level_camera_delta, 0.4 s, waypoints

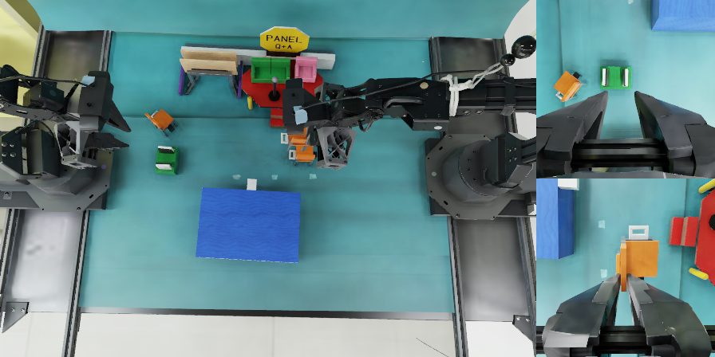R 85 693 240, -37 93 2, 0 -2 100, 4. L -264 644 228, 49 87 -2, -3 -1 -100, 25. Camera 869, 0 97 22, 100 0 0

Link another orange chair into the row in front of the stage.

R445570500499504485496 L500500500500500500501
